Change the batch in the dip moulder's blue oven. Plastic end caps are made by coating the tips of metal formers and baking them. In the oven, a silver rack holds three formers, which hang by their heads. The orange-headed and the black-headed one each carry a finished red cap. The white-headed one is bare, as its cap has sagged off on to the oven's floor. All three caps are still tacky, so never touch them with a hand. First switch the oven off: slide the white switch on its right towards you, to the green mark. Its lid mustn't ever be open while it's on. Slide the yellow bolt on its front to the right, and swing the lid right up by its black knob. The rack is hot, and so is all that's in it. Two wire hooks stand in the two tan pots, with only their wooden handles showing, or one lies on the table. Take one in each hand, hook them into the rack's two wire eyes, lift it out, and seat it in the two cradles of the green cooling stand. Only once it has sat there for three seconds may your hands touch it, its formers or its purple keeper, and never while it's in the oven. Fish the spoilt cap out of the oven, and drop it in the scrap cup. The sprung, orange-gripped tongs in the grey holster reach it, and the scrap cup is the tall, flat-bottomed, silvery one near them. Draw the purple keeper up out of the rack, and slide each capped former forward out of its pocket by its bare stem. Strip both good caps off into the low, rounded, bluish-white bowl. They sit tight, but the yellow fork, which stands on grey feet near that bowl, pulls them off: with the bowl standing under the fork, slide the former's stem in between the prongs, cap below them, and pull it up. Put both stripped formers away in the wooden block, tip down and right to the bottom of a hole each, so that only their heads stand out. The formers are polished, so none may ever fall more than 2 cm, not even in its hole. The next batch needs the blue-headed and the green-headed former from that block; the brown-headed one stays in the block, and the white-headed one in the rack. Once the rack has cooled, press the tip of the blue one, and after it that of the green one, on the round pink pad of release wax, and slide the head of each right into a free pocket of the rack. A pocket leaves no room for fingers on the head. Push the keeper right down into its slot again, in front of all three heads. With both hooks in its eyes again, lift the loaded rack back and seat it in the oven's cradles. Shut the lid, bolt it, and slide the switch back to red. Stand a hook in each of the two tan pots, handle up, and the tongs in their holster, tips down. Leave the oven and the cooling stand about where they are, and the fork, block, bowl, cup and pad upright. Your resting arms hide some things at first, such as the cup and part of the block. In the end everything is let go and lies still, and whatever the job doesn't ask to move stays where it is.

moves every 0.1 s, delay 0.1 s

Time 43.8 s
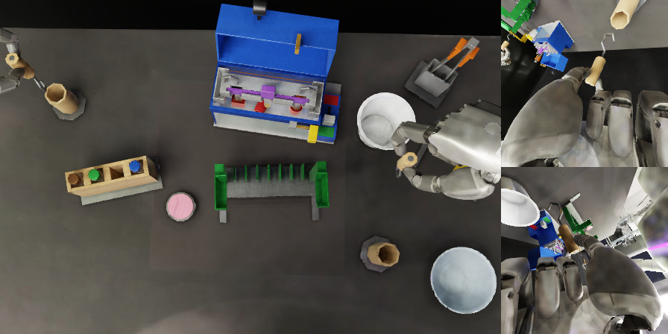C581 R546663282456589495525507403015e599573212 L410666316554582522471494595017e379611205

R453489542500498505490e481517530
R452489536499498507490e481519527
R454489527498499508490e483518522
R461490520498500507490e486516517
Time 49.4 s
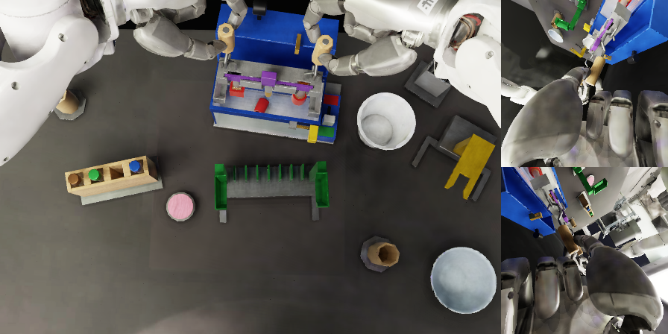C581 R518639308444582489529508405015e591586226 L489638313554583484545487588017e405605235

R500486499e504501497 L500486499
R500486499e505502497 L500486499
R500490499 L500489499
R500494494500498500490 L500494493
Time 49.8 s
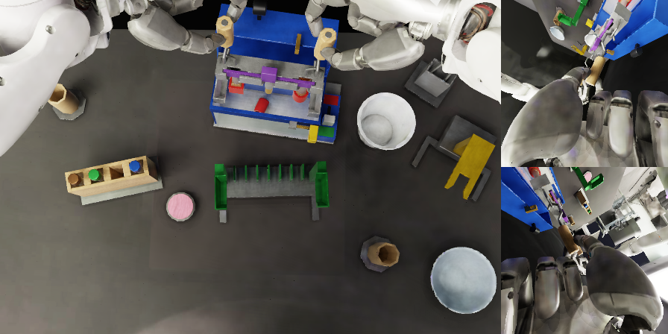C581 R518634308443582489529508405015e593585225 L489633313554583484545487588017e404603234

R500498489 L500498488
R500499488 L499498487499499500490
R501498489501499500490 L499498487
R501498489501498500490 L499499487
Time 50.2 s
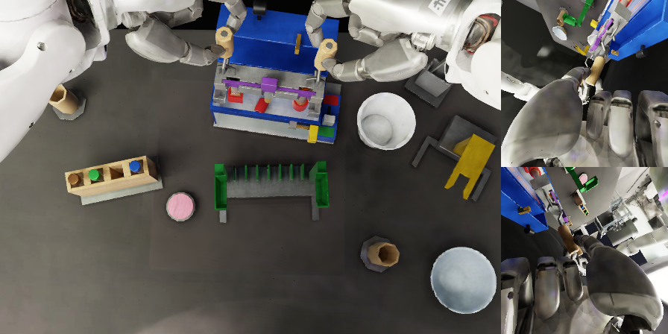C581 R518633302444582488531508405015e595584222 L489632307554583484544488589017e400603232

R501498489e509505493 L499499487500499499490
R501499493e507506495 L500499492
R501501492500499500490 L500500492500499500490
R500501489 L500501488499498500490
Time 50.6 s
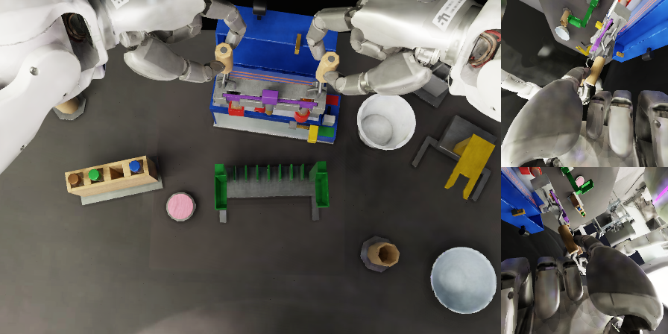C581 R518633298444582487533508406015e598585220 L489632302554583485543488589017e397603229

R500501488500498499490 L499501487
R501501488 L499501487
R501501488 L499501487500499499490
R501501489500499500490 L499501487
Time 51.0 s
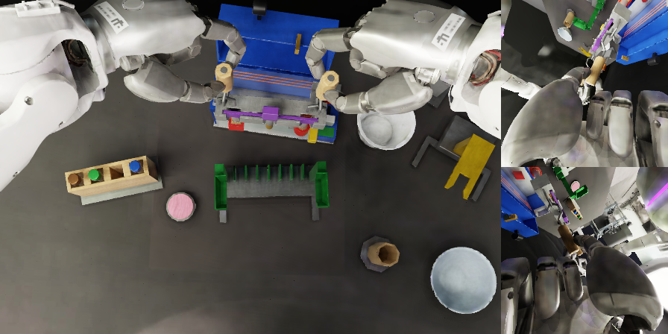C581 R518633293445582486535507407015e601585217 L489632296555582485542489590017e393604226

R500501491 L499501490
R500503491501499500490e507507495 L499503490500498500490
R501505490e507508494 L500505489
R501506489500499500490 L500505488
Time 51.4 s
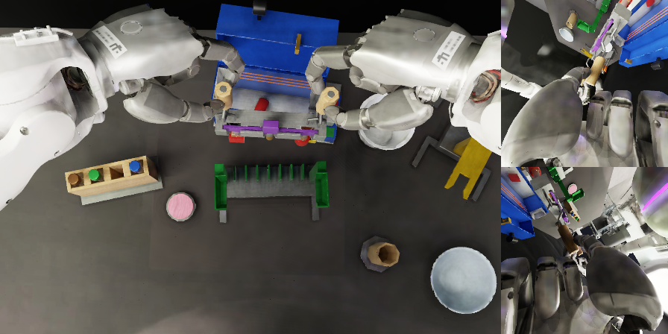C581 R518634288445582485537508407015e604586215 L489634291555582486540489591017e390604223

R501505489 L499506488499499499490
R500505489500498500490 L499506489
R500506490 L500506488
R500505491 L500505490500499500490
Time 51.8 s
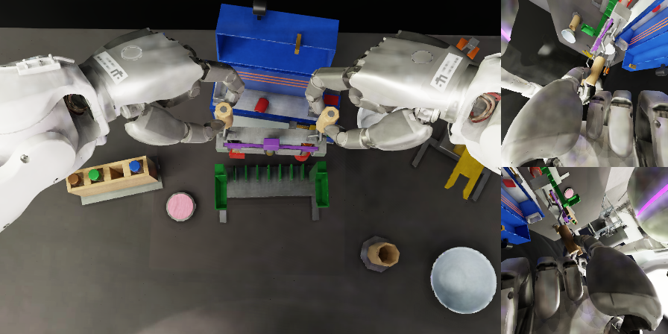C581 R518637283445582483539507408015e606587212 L489636286556581485539489591017e387605220

R501505491500499500490 L499505490
R501505490 L499505489500499499490
R500505491501499500490 L499506490
R500505492 L499505491499499500490
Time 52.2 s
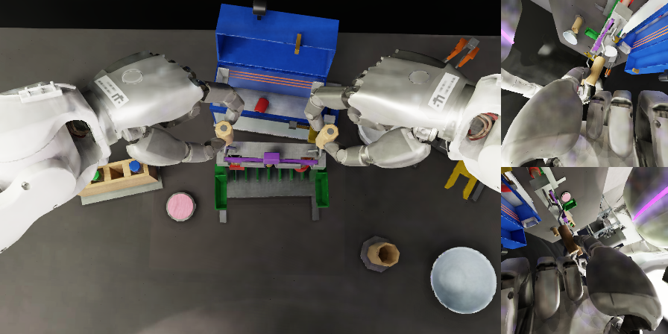C581 R518639279445582483540507409015e607588210 L489638281557581486538489592017e385606217

R500505492500499500490 L500504491
R501504493 L500504492
R501504493 L500504493500499500490
R500503495501499500490 L500504494
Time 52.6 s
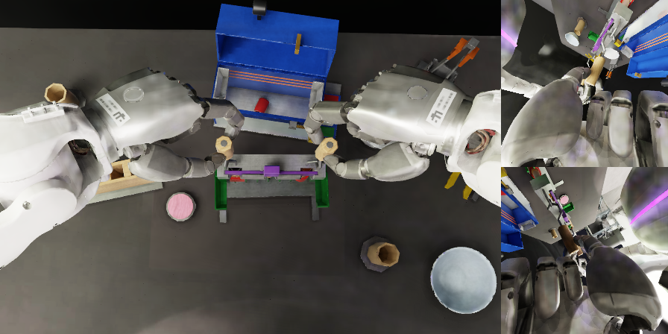C581 R519641276445582482541507409015e609589209 L489640277557581485537490592017e384606215

R500503495 L499504495
R500502496 L499502497
R500502497 L500502497500499500490
R501503497 L500503496
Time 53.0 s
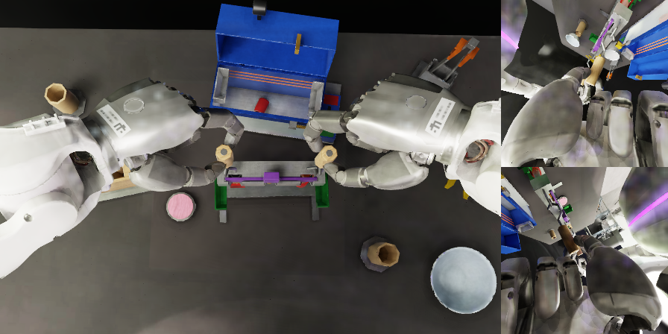C581 R518642274446582482542508410015e609589208 L489641276557581486537490593017e383606213

R501502497500499500490 L500502496
R500502497 L499502497
R500502497e502506498 L499502497
R500502497e503506498 L500502497
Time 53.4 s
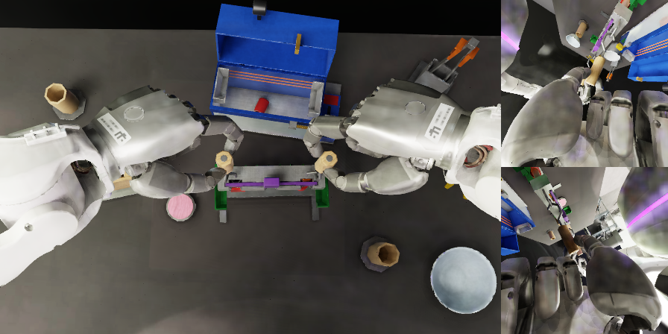C581 R519642272446582481543508410015e610590207 L489642274557581486537491593017e382606212

R501502497 L500502497500499499490
R500502498 L500502498
R500502498 L500501498
R500502497 L500501497
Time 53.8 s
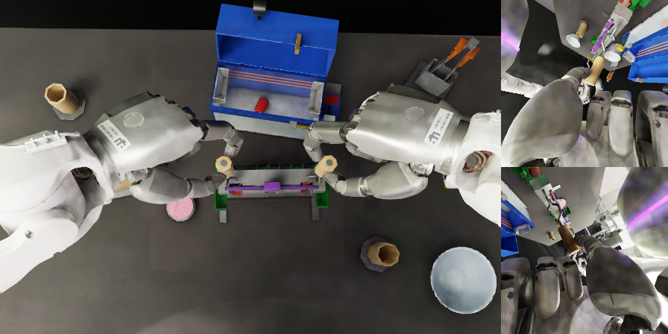C581 R519643271446582481543507410015e611591206 L489643273558580486536490593017e382607212

R500502497 L500502497
R500501498500499500490 L500502497
R500501498 L500501498
R500502497 L500501498
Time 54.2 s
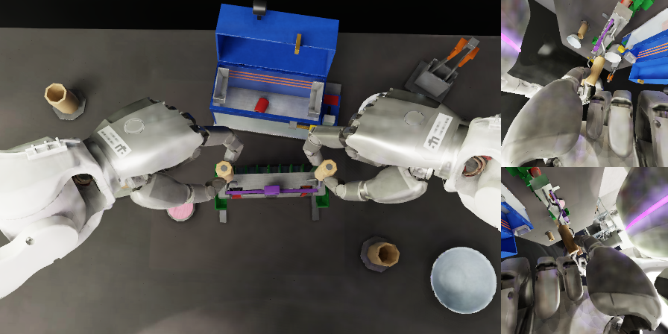C581 R519644270446582480543507410015e611591206 L489643271558580486536491593017e381607211

R500502498 L500502498
hold
hold
hold
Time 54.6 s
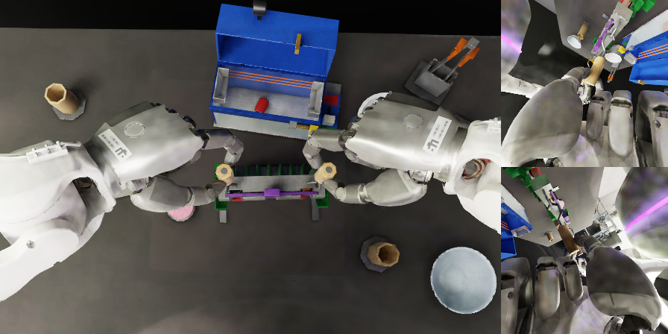C581 R519644270446582481543507410015e611592206 L489644271558580486536490593017e381607211

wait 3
R501505499 L500504499
R501509499 L500508499
R501509500 L501509499500499500490
R501508500 L501508499
R501505500 L501505500
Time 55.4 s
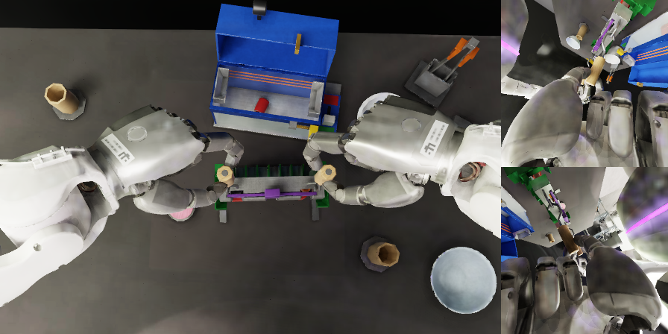C581 R519648269446582481543507410015e611593206 L489647270558580487535490593017e381608211

R500504500 L501505500
R500505500 L500506500
R500506500 L500505500
R500505500 L501504500
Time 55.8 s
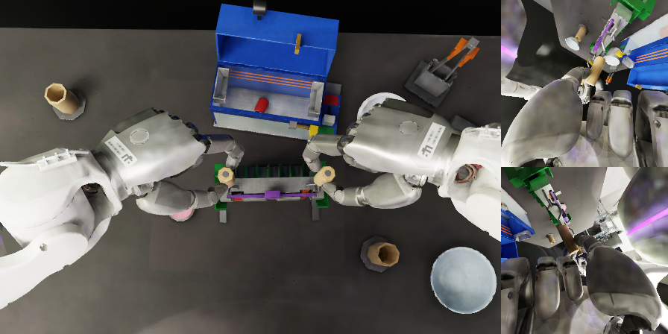C581 R519650269446582481543507410015e611593206 L489649271558580487535490593017e382608211

R500504500 L501504499
R500504500 L500504499
R500504500 L500504500
R500504500 L500504500
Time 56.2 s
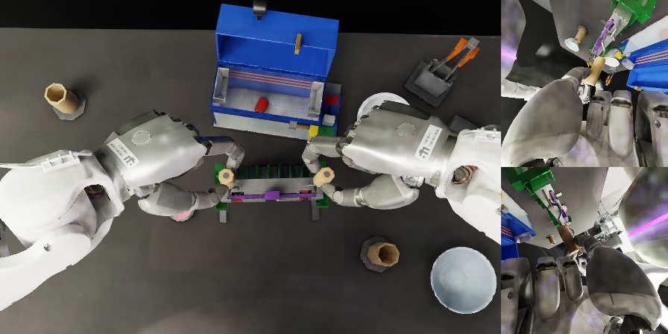C581 R519652269446582481543507410015e611594207 L489651271558580487535490593017e382609211

R500503500 L501503500
L501502500
R500503500 L500502499
R500504500 L500503499
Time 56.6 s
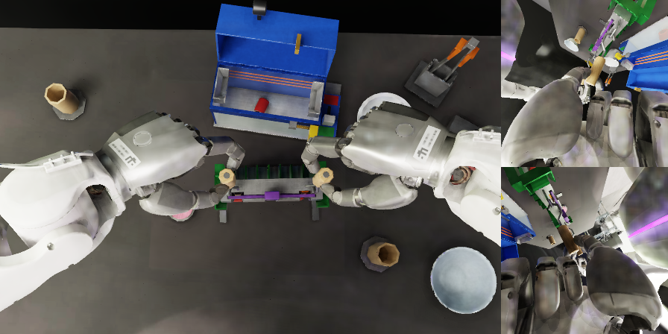C581 R519653269446582481543508410015e611594207 L489652271558580487535490593017e382609211

R501504500 L500504500
R501503500 L500504500
R500503500 L500504499
R500504500 L500504499
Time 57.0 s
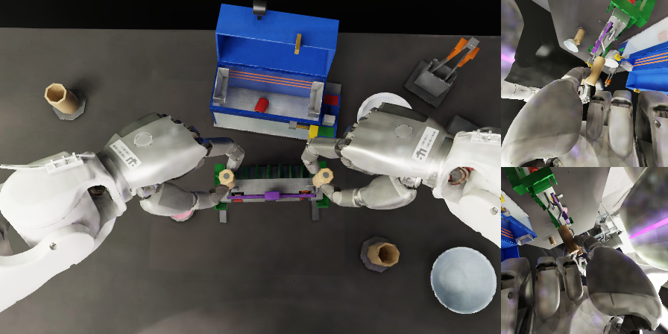C581 R519654269446582481543508410015e610595207 L489654270558580487535490593017e382610211

R500504500 L501503500
R500504500 L501503500
R500503500 L500503500
hold
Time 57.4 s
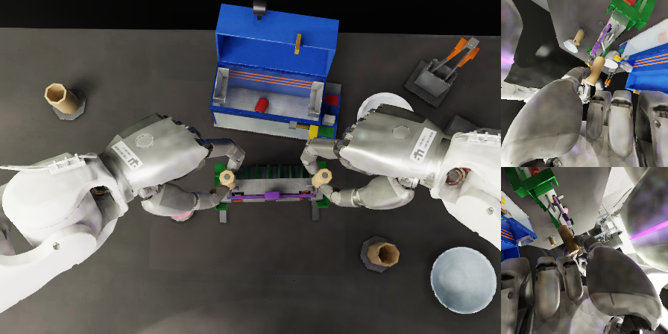C581 R519656269446582481543508410015e610595208 L489655271558580487535490593017e382610211

hold
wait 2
R500500494 L499500494
R499499490501500500490 L498500490
R499499491 L497500491
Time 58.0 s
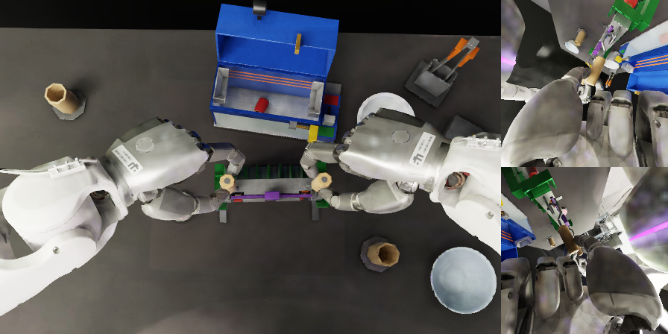C581 R519656267446582481544508410015e611595207 L489655268558580487535490593017e381610210

R500500494 L498500494501500501490
R500495494 L498496495
R499490493 L497491493
R499491494 L497491494
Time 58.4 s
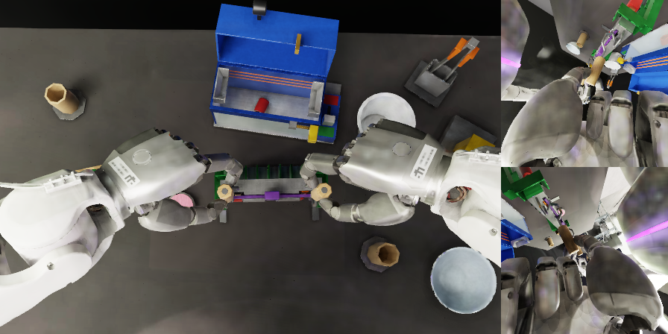C581 R519654264446582481544508410015e612595204 L488653265557581487535489593017e380609208

R499489497 L499490497
R500487499 L499487499
R500486499 L499486499
R500490499 L499491499
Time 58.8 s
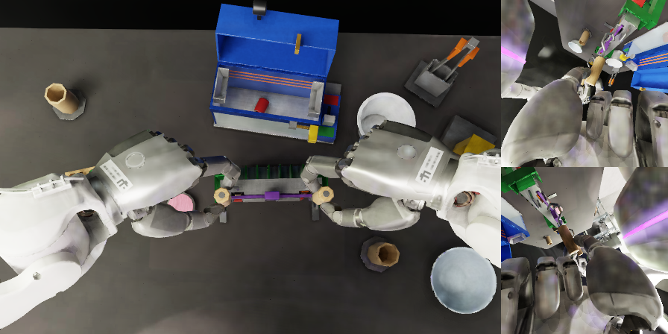C581 R518648263446582481544508410015e613594202 L488648264557581487535489593017e379608206

R500496500 L500497500
hold
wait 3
L481492528499491500490e498497496
L442474573496474499490e495492490
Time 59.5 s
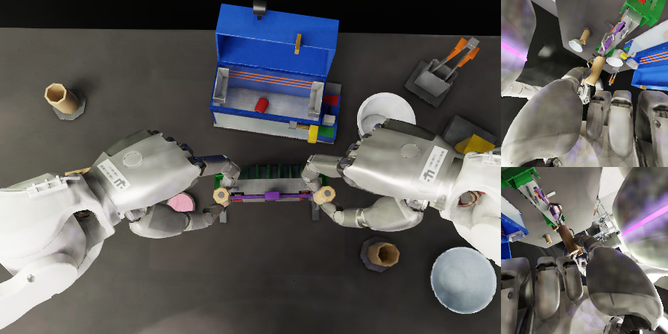C581 R518648263446582481543508410015e614593201 L484646269558581490530490595017e378606205

L433467574495471498490e494491489
L468482533498487499490e497496495
L495497505
hold
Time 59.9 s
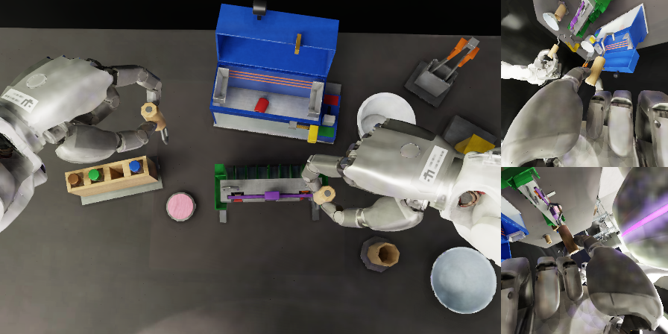C581 R518647263446582481543508410014e614593201 L467637288560580501505494600017e377605203

hold
hold
L494504507500497499490e500501500
L478516524500491498490e500503500
L457531541499484498490e501506501
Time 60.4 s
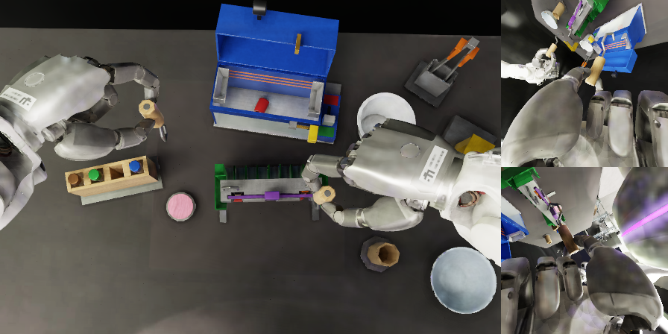C581 R518647263446582481543508410014e614593201 L463641293561579506498494600017e377606203

L438544549499479498490e501509502
L422553548500476500490e501510501
L415556539501476504490e501510501
L418552526502479506490e501510500
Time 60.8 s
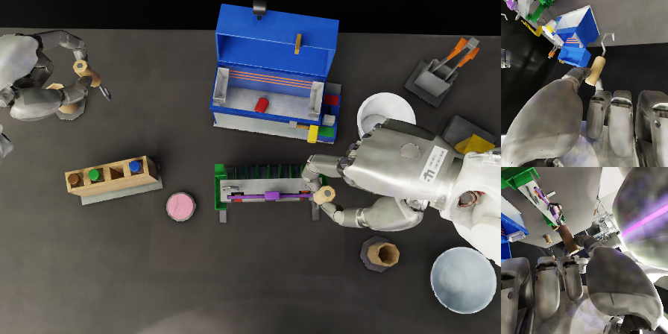C581 R518647263446582481543508410014e614593201 L429662313555579527464493593017e378609203

L432541514502484505490e501508500
L458525506501491504490e501504500
L486508502500497502490e500502500
hold
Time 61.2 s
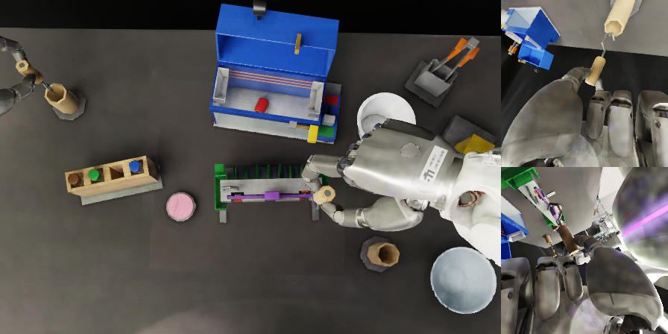C581 R518647263446582481543508410014e614593201 L410673317545582536450489586017e378611203

hold
hold
hold
L500506499501502499490
L500512498502505498490
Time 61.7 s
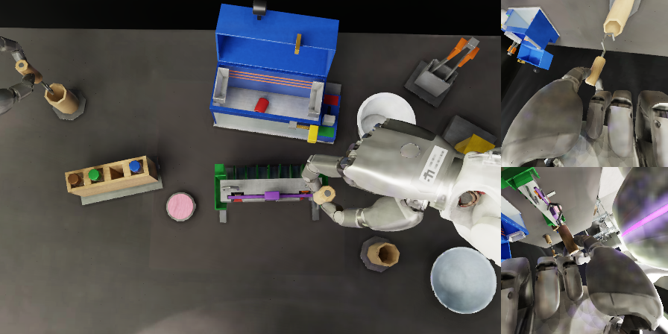C581 R518647263446582481543508410014e614593201 L410674316546581536452489587017e378612204

L501513497502505498490
L501513499
L500514500
L501514500
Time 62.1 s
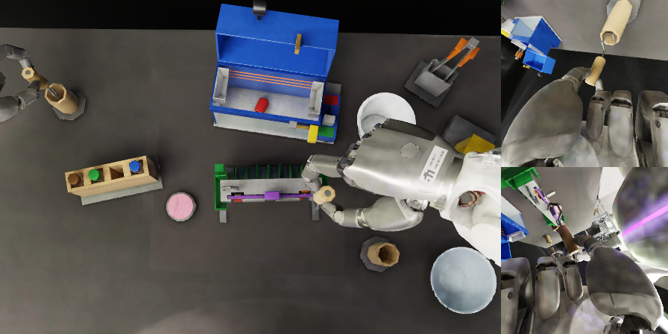C581 R518647263446582481543508410014e614593201 L410680316549580535455488589017e379614205

L501513500
L501508500
L500508500
L500510500
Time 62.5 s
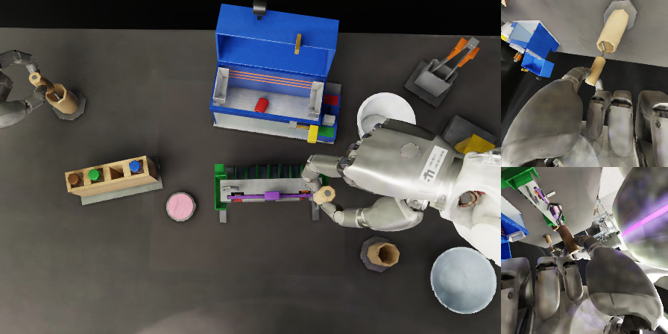C581 R518647263446582481543508410014e614593201 L410685316549580535455488589017e381616207

L501511500
L500509500
L500507500
L500506500
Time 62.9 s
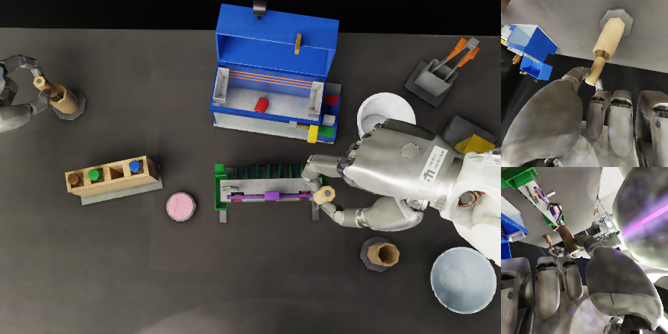C581 R518647263446582481543508410014e614593201 L410689316549580535455488589017e382618208

L501505500
L500504500
L500503500
hold
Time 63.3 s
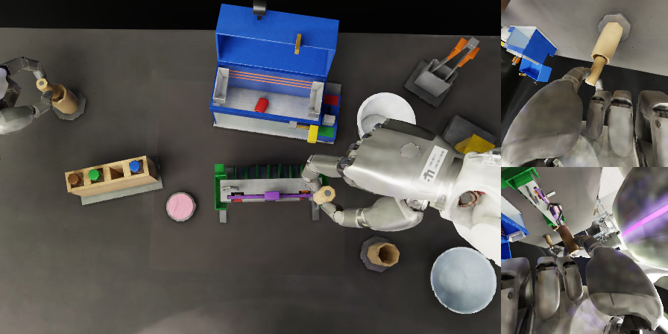C581 R518647263446582481543508410014e614593201 L410691316549580535455488589017e382619208

L500500501500500499518
L500500500500500499518
L501500500500500500513
hold
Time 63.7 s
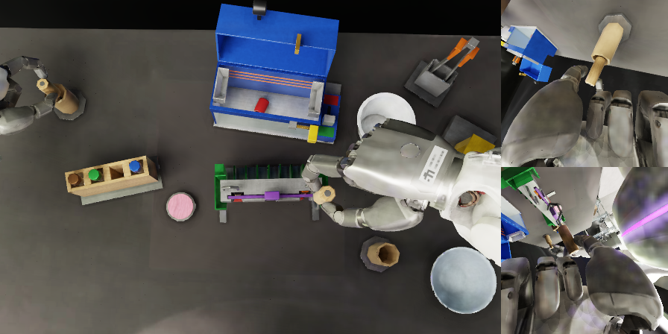C581 R518647263446582481543508410014e614593201 L410691316549580535455489589030e382619208

hold
hold
hold
L500494500
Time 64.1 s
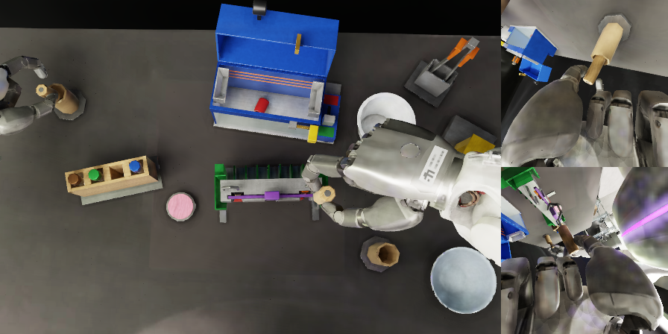C581 R518647263446582481543508410014e614593201 L410691316549580535455488589030e382618208

L500488500
L499489500
L499489500
L499487500
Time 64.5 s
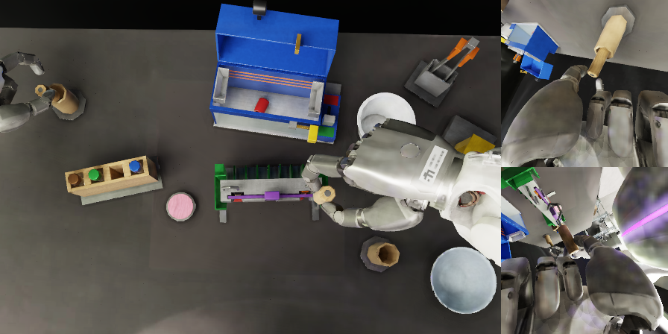C581 R518647263446582481543508410014e614593201 L410686316549579535455488589030e381617207

L499491500
L499497499
hold
hold
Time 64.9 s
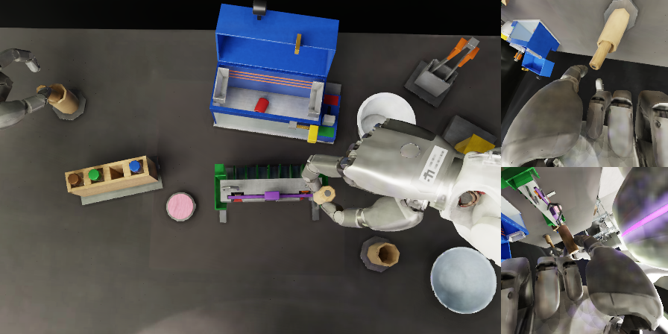C581 R518647263446582481543508410014e614593201 L410684316549579535455488589030e380616206

hold
R506502500501501499490e502500496
R523508500502503497490e507500485
R542515499502506495490e512503472
R555520495501508494490e514508460
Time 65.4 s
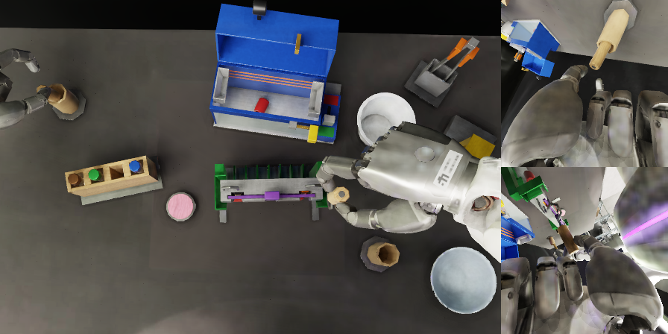C581 R528651263449585486539508408014e616595193 L410684316549580535455488589030e380616206

R559524488500509495490e514514452
R553527480500509497490e511521448
R541529474499508500490e506529448
R526529472499506503490e501534454
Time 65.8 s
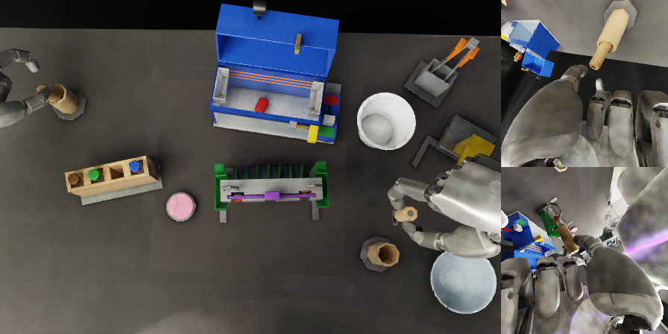C581 R551663255451587492528506404014e621603174 L410684316549580535455488589030e380616206

R511529472498504505490e496536461
R496522478500501506490e493537470
R491516484500500505490e492530480
R493508491500500504490e495517489
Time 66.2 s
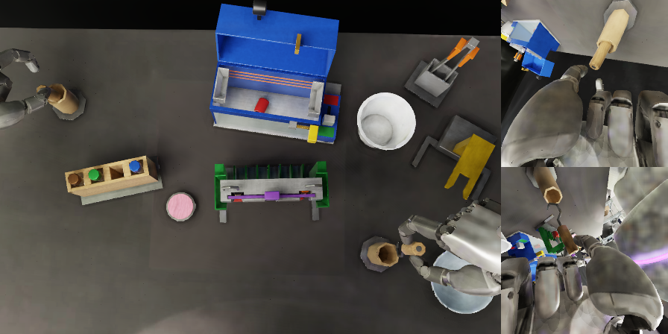C581 R552673245445583492524506403014e620615161 L410684316549580535455488589030e380616206

R497503497e498506496
hold
hold
hold
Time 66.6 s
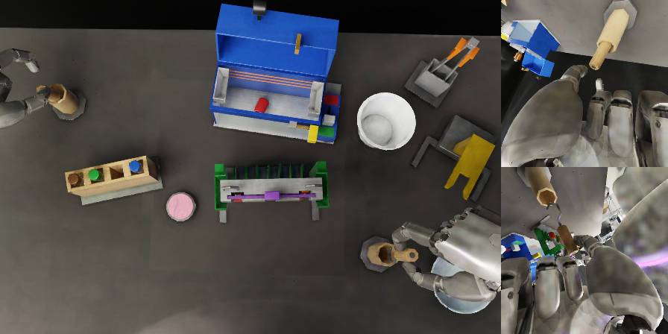C581 R551674244444582492524507403014e619619159 L410684316549580535455488589030e380616206

hold
R500506500500501500490
R500512500500502501490
R500513500500502501490
R500513500e505484514
R501514500e506481518
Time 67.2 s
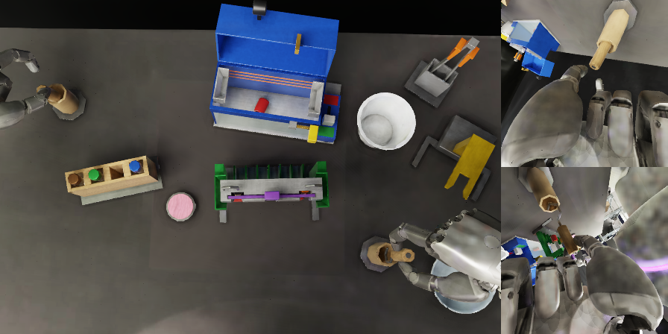C581 R551679244442582493522507403014e619619161 L410684316549580535455488589030e380616206

R501514499
R500512500
R500508501
R500508501
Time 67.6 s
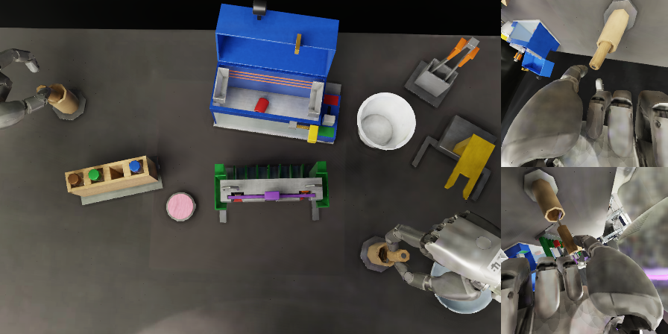C581 R551685244443582493522507403014e619617164 L410684316549580535455488589031e380616206

R500511500
R500511500
R500509500e495515495
R500507500e495513495
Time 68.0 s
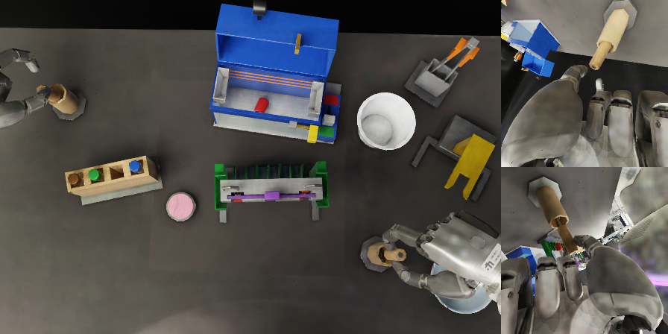C581 R551689244443582493522507403014e618622163 L410684316549580535455488589031e380616206

R500506500
R500505499
R500504499
R500503500
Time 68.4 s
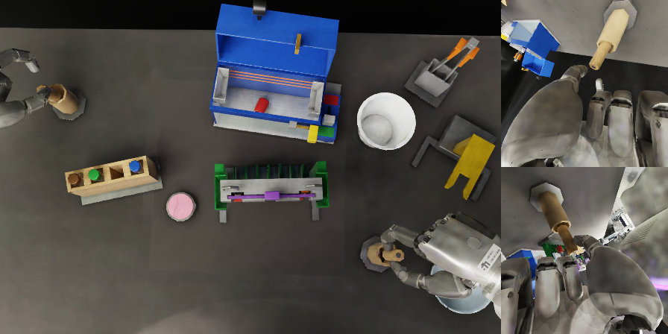C581 R552692243443582493522507403014e617626162 L410684316549580535455488589031e380616206

R500502501
R500501500500500500522
R500500500500500500522
R500500500499500500516
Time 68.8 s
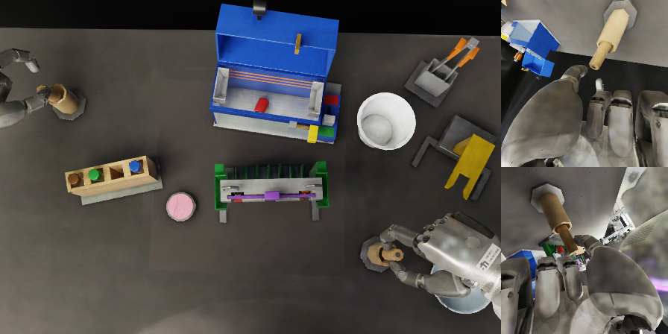C581 R552692244443582493522507403029e617626162 L410684316549580535455488589031e380616206

hold
hold
hold
hold
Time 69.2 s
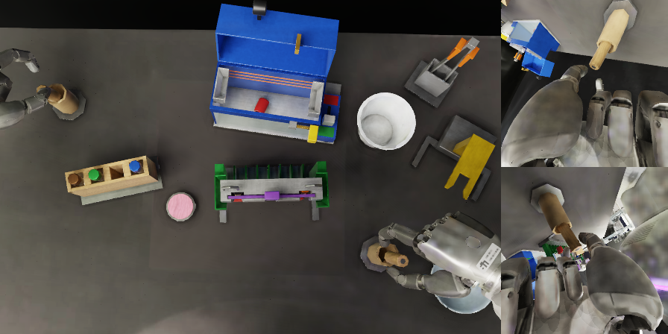C581 R551692244443582493522506403031e617625162 L410684316549580535455488589031e380616206

R500494500
R500488500
R500489500
R500489500
R500487500
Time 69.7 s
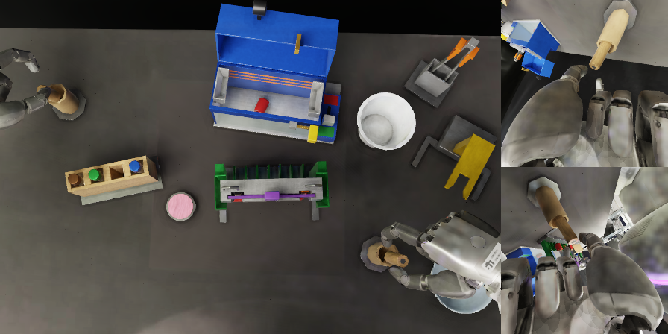C581 R551687244443582492522506403031e618622162 L410684316549580535455488589031e380616206

R500492500
R500498499
hold
hold
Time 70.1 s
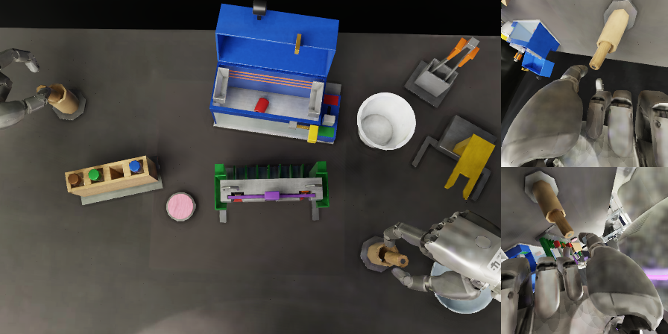C581 R552685244443582492522506403031e619618163 L410684316549580535455488589031e380616206

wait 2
R504499503500501498500e501496502
R514498509500502492500e504483508
R523496516499503485500e507468517
R526492523499503480500e506458527
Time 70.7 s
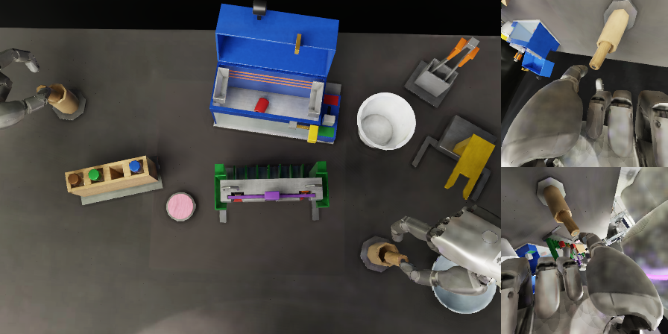C581 R557684248453588494519503402031e620611168 L410684316549580535455488589031e380616206

R523488527500502477500e502453535
R512486528501500476500e496457539
R501484529502498478500e491459542
R491489523502497482500e487467541
